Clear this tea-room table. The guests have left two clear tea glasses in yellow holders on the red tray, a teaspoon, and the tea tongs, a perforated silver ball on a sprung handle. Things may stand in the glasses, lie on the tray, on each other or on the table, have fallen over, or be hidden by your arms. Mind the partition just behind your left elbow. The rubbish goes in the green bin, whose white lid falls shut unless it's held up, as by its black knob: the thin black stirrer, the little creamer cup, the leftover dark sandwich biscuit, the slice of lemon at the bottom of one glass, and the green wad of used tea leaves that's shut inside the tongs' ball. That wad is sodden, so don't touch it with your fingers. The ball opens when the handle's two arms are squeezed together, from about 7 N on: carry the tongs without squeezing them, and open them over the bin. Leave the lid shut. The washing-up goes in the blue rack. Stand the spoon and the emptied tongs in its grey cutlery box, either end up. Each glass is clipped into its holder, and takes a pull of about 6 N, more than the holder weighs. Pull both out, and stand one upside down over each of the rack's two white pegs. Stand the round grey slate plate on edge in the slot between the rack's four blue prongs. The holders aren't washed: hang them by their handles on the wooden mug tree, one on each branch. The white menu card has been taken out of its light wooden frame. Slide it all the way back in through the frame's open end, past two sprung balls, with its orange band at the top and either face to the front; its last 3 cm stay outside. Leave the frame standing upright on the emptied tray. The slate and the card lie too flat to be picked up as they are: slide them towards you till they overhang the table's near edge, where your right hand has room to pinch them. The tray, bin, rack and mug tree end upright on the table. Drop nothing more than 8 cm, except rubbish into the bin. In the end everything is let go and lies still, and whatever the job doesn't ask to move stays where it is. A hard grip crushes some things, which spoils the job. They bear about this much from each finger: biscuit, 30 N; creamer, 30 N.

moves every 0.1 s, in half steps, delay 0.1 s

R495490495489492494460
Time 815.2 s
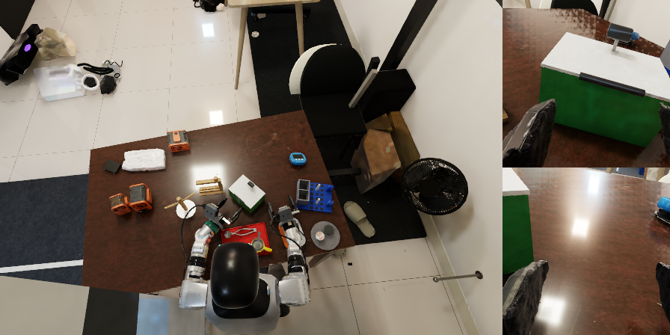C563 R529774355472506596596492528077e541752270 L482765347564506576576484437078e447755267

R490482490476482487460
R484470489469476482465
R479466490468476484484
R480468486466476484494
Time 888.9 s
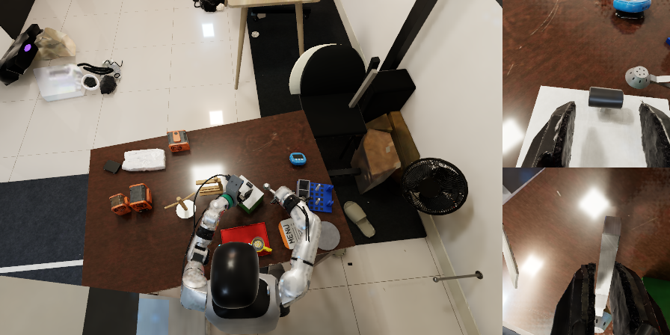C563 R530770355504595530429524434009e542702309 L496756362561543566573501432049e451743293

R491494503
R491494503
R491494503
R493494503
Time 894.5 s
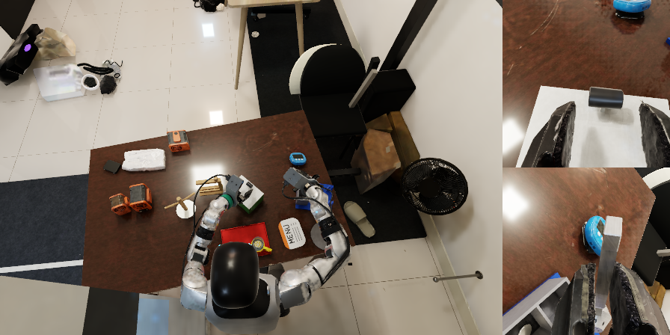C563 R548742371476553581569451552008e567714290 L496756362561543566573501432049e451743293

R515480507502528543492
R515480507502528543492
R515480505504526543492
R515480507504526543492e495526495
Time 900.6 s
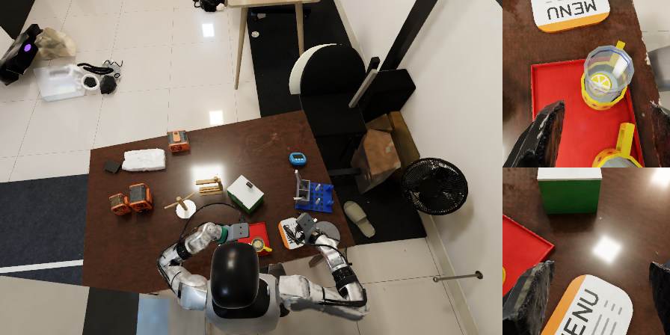C563 R535754323436542564571502570075e574720252 L496757306574567496494500400065e429736286

R447542435503470507500
R466532453499480504500
R465540455500482502500 Le495490503
R460546454502480502500 Le495490503
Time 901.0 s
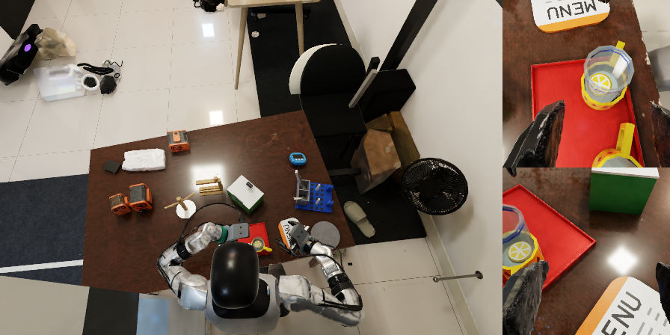C563 R528759315426538555560501580077e572725249 L496757306574568497495501400065e429736286

R450552448501476504500 L503500496
R461542456499480504500 L505500495
R467538459497484504500
R470534462499486504500
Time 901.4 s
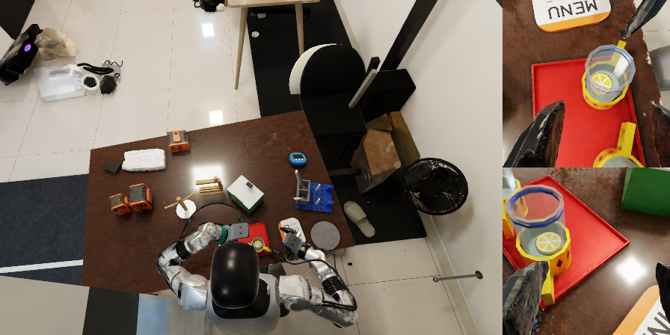C563 R521766310419535547550500587077e569730248 L496758306574568496495500400065e429736286

R470532464499488504500
R475528467498488502500
R479524472498490502500
R482520474497492504500
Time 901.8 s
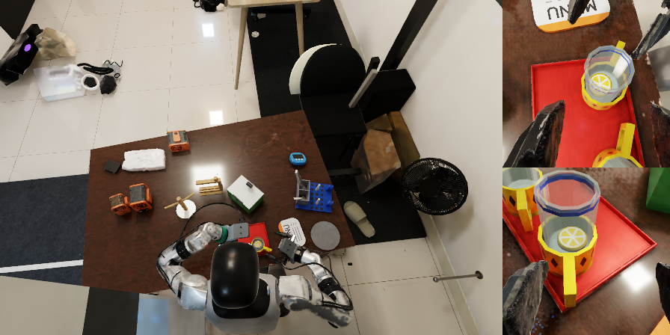C563 R517770306416534542544498590077e567733248 L496758306574568496494500400065e429735286

R484516477497494504500
R486516477495494503500
R486514477495494503500
R486516477495496503500
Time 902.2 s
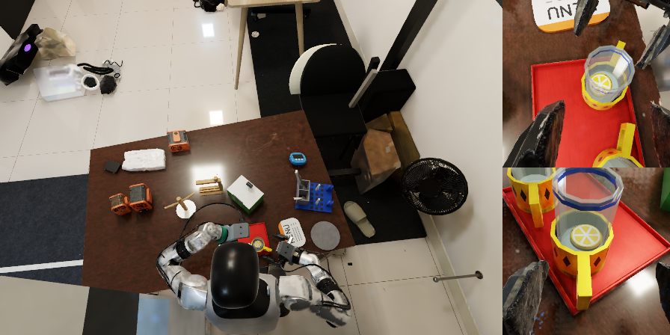C563 R515772304414533539540498591077e566734249 L496757306574568496494500400065e429735286

R489512480495498503500
R493508484
R494504487
R494504487
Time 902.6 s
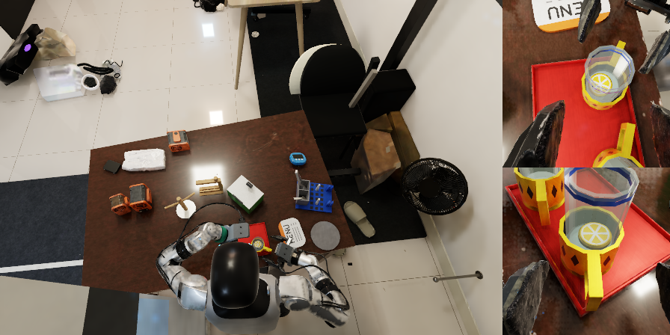C563 R514773303414533538539498592077e565735248 L496757306574568496494500400065e429735286

R496504487
R496504487
R496502489
R497502493
R499500496
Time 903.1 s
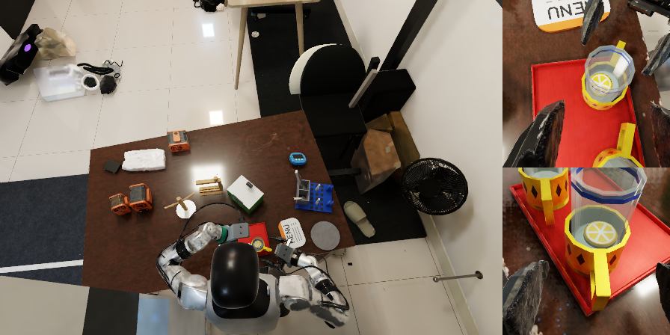C563 R514773302413533537539499592077e565735248 L496757306574568496494500400065e429735286

hold
hold
hold
hold
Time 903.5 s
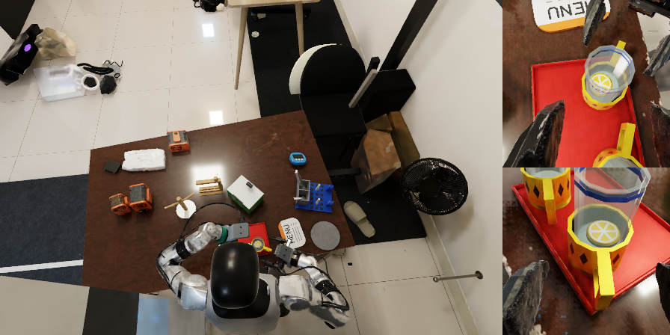C563 R514773302413533537539500592077e565736248 L496757306574568496494500400065e430736287

R487504506 L521516498
R474510511502498502500 L541532497500500498500
R465516514 L553544497
R465520514 L551546501502496500500
R469522513498500500500 L537536499
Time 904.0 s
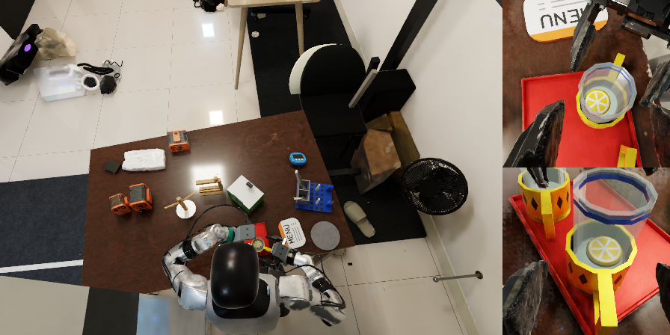C563 R508774304412530537539499592077e563738250 L504763305575566495494500400065e434739288

R472520511 L524526500
R481516507 L512514500
R487514504 L508508499
R495510503 L504502501502500498465
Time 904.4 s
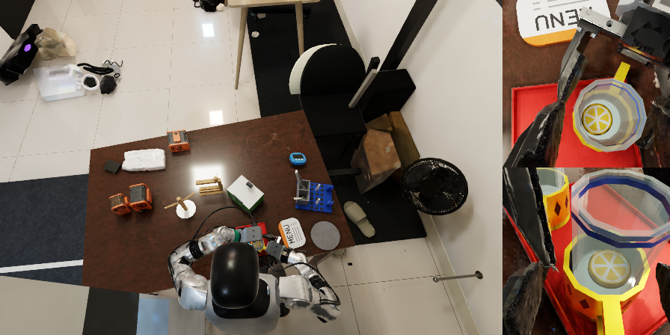C563 R504776306412530537539500592077e561741252 L507766305574567496495500400065e437741288

R497506504 L502500498502500498465
R500504502 L502500498502500498477
R500504502 L502500498502500498485
L502500498500500500485
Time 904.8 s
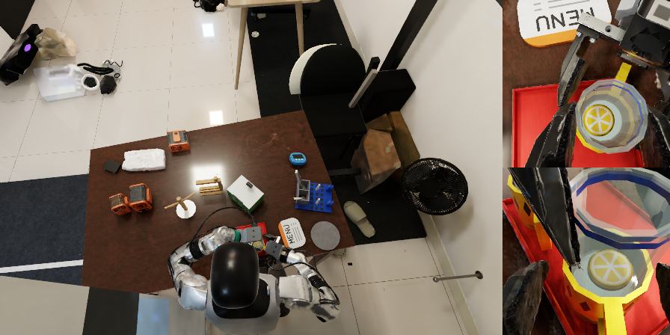C563 R504777306412530537539500592077e560742252 L507766305575567497495501400045e437742288

L500500500500500500485
R500502502500498500467 L500502500
R500502500500498500467
R500502500500500500479
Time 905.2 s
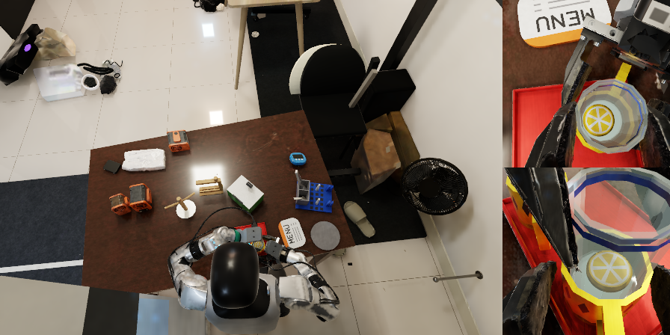C563 R504777306412531536538500592059e560742252 L507766305575567497495501400045e437742288

R500500500500500500492
R500500500500500500492
R500500500500500500492
L500494500
L498486500
L498478500
L500472500
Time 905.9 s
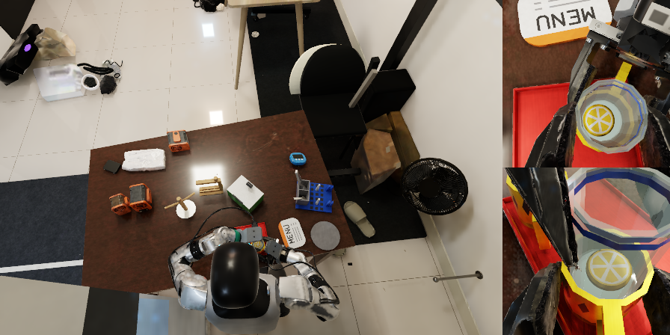C563 R504777306412531536538500593053e560742253 L507766305574568498496501400045e438741288

L502464500
L504456501
R504506501498502498522 L504444501
R504502499500500498522 L502440500
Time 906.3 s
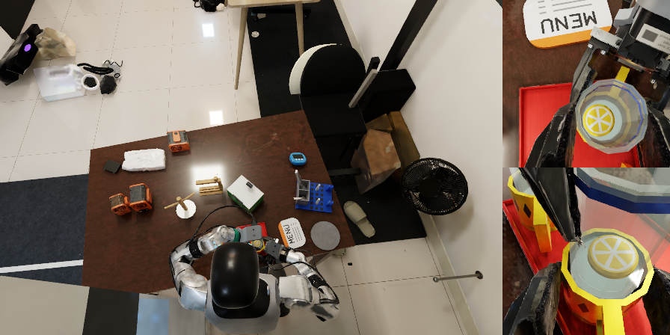C563 R504777306412531536538500592059e560742252 L507760305574568498497501400045e439740290

R500498498500500500515 L500460500
L500478498
R521476498499500506493 L498478510496502487490
R543456498498500512493 L496468524492500474490
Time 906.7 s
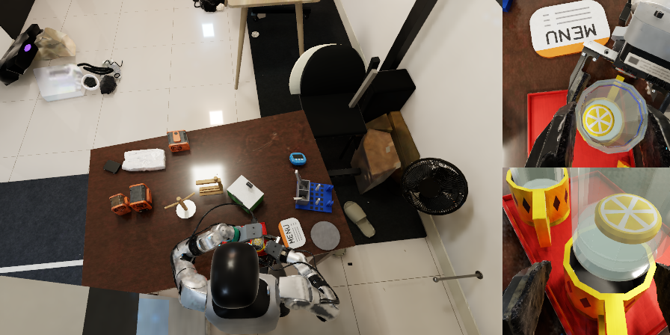C563 R504777306412532536538500592072e561741252 L507756305574567498496500400045e440739292

R551446501499500514495 L495464530491500470490
R540432515500502522500 L496460532492498468490
R534424526497504528500 L496458532492500468490
R532416534494504531500 L494458533492498466490
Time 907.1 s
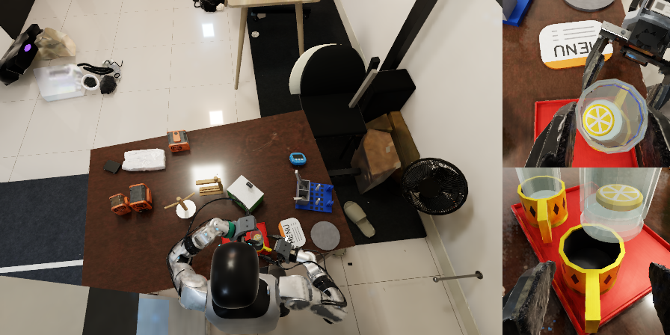C563 R512768306410524535537506593067e565736251 L506752310584554495498494400045e436740289

R534416537492504533500 L492458535492498466490
R534414537494504533500 L492456535492498464490
R534416537494504533500 L492456533492498466490
R532416538494504535500 L492454535491498462490
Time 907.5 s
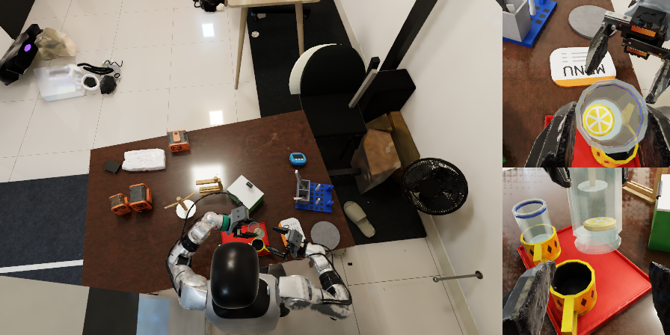C563 R517757310407511535537516592067e568733253 L505748315592540494499488401045e436741288

R533416541493504537500 L489450537491498460490
R528434536495506530500 L490456531492498466490
R526440537492506533500 L490454535490498464490
R523438541491506537500 L491450539487496461490
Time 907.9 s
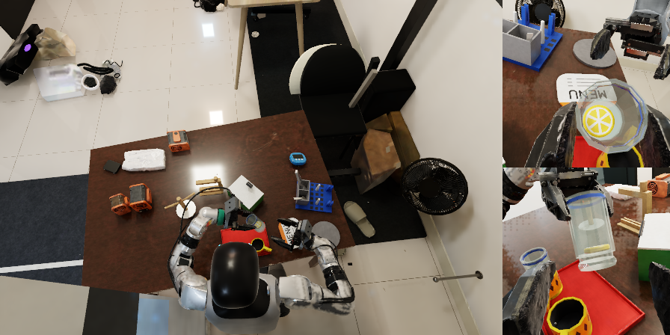C563 R521744316407494536533528590067e569732257 L503742322598520494498480402045e438742288

R518442548492506543500 L490444545485492457490
R511450549492506545500 L489442547484490456490
R504466547491506547500 L492444545481488458490
R498480544489504547500 L494446546481486460490
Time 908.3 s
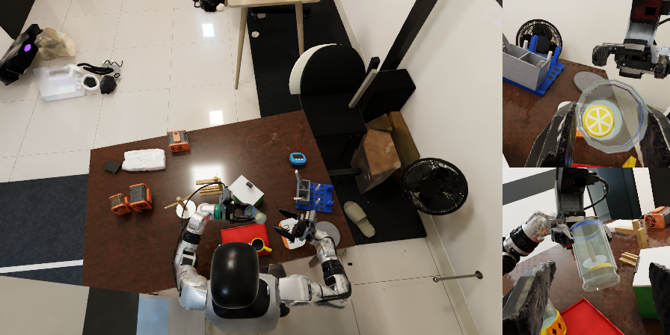C563 R522735324413472540527540588067e567736262 L503736329600497500500469405045e442744289

R494486544490504545500 L496448544478482464490
R492488543490504545500 L498448544478480465490
R490490543490504545500 L498450542474480467490
R488490543490502545500 L500454543473480469490
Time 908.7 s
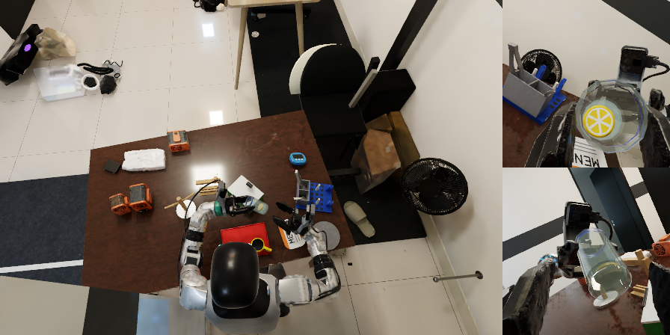C563 R520733331424452544516551585067e561742267 L503731337597481515505454411045e446745289

R495492528495502530500 L499464526484488477490
R495492526495502526500 L500468522485488481490
R495492526495502526500 L500468522485488481490
R493490527497502528500 L502466521484488479490
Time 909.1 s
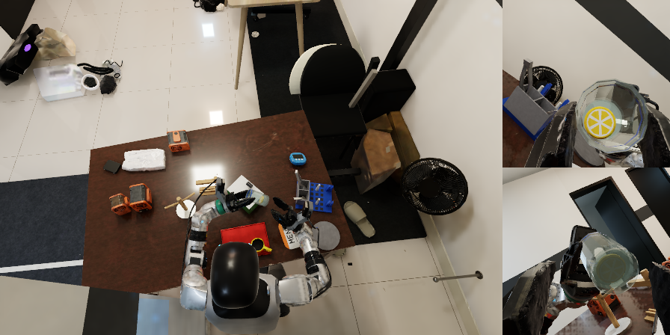C563 R518733336434441547508556582067e555745271 L504728343592474528508442419045e450746289

R497492518499500518500 L500468510491494484490
R497492516499500516500 L501472508494494487490
R495490515499500516500 L503472509494494487490
R493490517498500520500 L502470511494494487490
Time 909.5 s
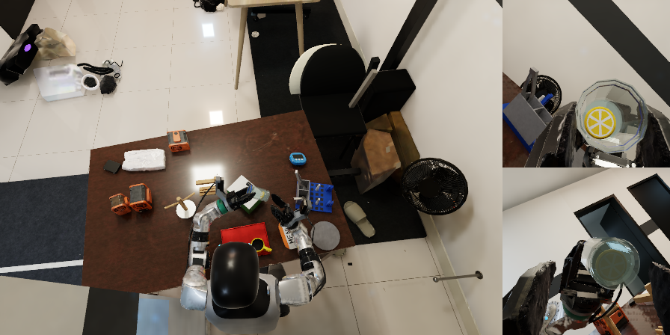C563 R518732339440436548504558581067e552747273 L504727346589472536510435424045e452747289

R493490517499500518500 L503468509492496486490
R493492517499500518500 L503470509492494486490
R496492513499500514500 L503468505496496487490
R497492508501498508500 L504470499502500490490
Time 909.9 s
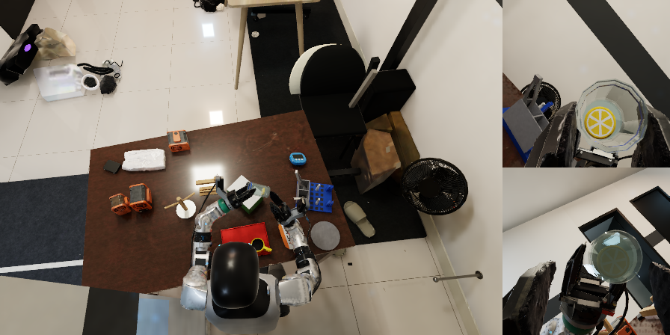C563 R517732341448431550498560580067e548748275 L504725349585470544511429431045e455748288

R497492504 L503476494505504493490
R497490504 L503476492507504493490
R497490504 L505476493507504493490
R497492504 L505476493507504495490
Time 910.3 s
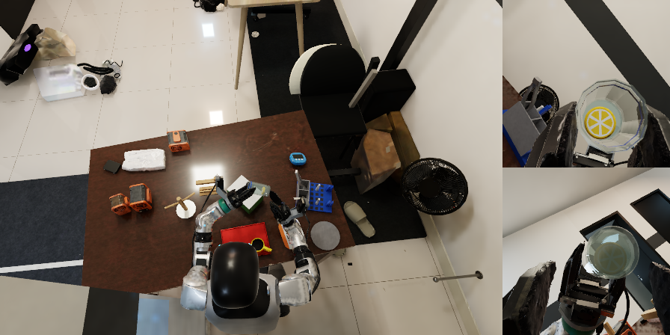C563 R517732342448431550497560580067e548748276 L504725349585470544510429431045e456748288

R498494502 L503480492505504495490
L505486493
L503494496
hold
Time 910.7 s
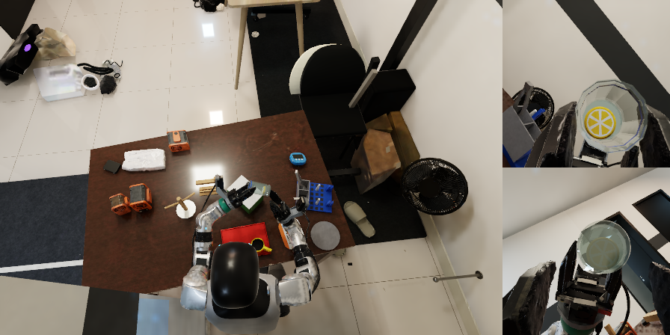C563 R516731342448430550497559580067e548748277 L504723348585467542508430429045e456748289

hold
hold
hold
R490488508495500503500
R480476519493500505500
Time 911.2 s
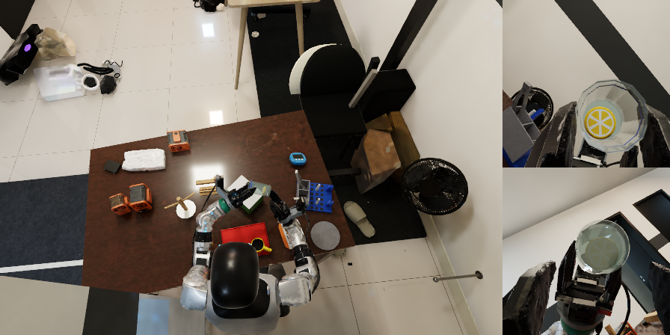C563 R516731342449431550497560580067e547748277 L505722348585467542508430429045e456748289

R475468524493498507500
R475468526493498507500
R480476519495498507500
R486484512497500506500
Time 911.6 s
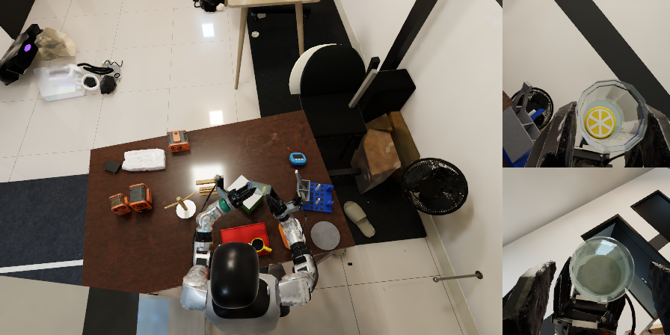C563 R512726347451431553494563577067e546748279 L504722348585467542508430429045e456748289

R493492505
R496496501
R498496500500500500463
R500496500500500500463
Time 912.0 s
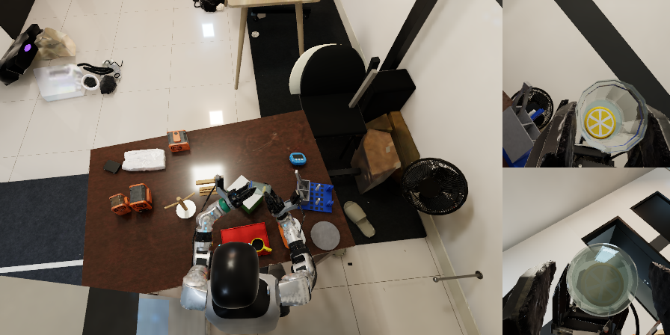C563 R511725347452431554493564577054e545748280 L504722348585467542508430429045e456748289

R500496500500500500477
R500500500500500500486
R500500500500500500486
R500500500500500500486
L500500500502500502521
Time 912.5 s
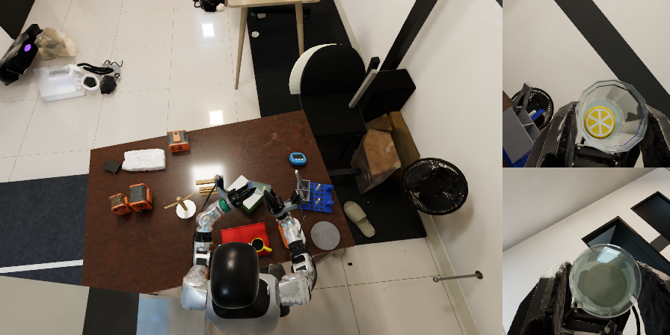C563 R511725347452431553493564577045e545748280 L504722348584467542508430429045e456748289

L500500500500500500521
L500500500500500502516
L500506502
L500506502
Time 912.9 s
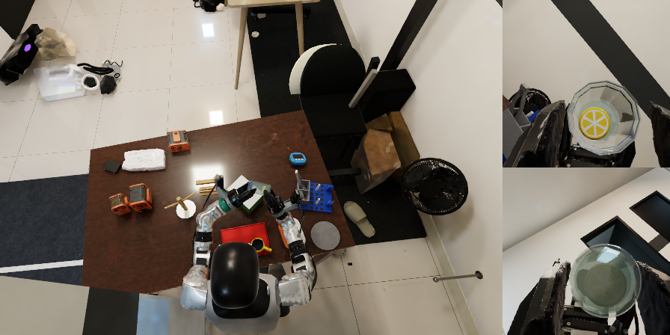C563 R511725348451431554493564576045e545748280 L505722348585466541507430429065e456747289

L500504502
hold
hold
hold
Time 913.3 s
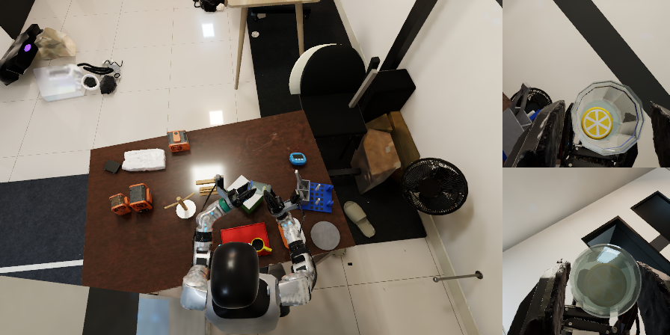C563 R511725347452431553493564577045e545748280 L505722348585467541507430429065e455748288

L474512487
L449522477
L439522469
R530500503500512500490 L462516485505498507485
R561502509500524502490 L484518501509494518485
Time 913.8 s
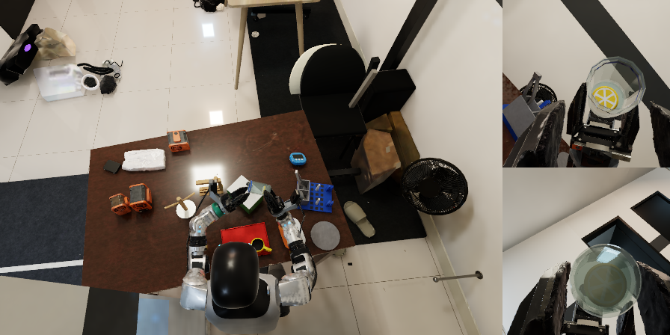C563 R512725347452431554494564577045e546748279 L497727344585469542510430429060e451749285

R571500511500528502490 L494518511508494522490
R579498512502532502490 L498524514507492528500
R581498511502534502490 L497526516507492530500
R577498510502530502490 L497526516507492528500
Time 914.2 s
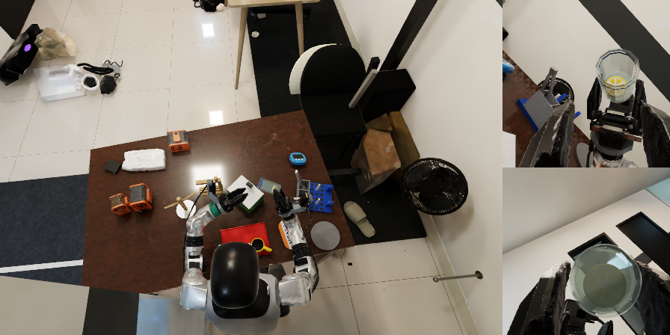C563 R522725349461430560505564577045e547748277 L496730346587478544520434427050e448749285

R550498505500520502490 L497528518509490530500
R524502502498510500490e495504495 L496532522510488534500
R510502502 L494536523509486540500
L494536523511488541500
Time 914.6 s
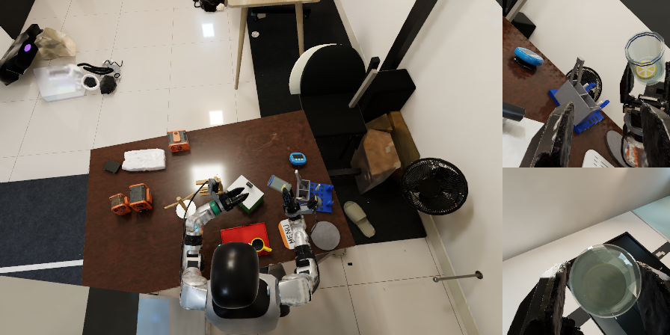C563 R530725350470429564512564576045e547748276 L496736349588496548538444426050e446747287

L494536523511488541500
L493538525511488543500
L493538525511486543500
L493536525513486543500
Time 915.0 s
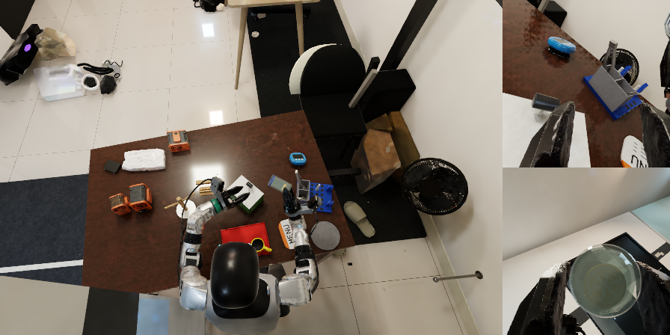C563 R530725350469430564512564576045e547749275 L496743353584514553554459426050e445745288

L494534523513486541500
L491532525513486541500
L492530523511488539500
L490526523510490534500
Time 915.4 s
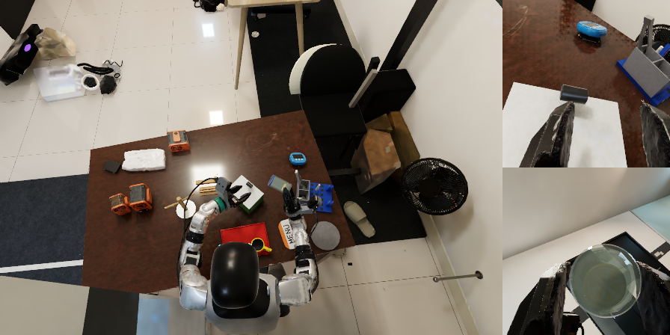C563 R530725350469430564513564576045e547749275 L495749356575529559566478428050e445744290

L491522519507490528500
L491516515505492519500
L490514512503492515500
L494512513505494515500
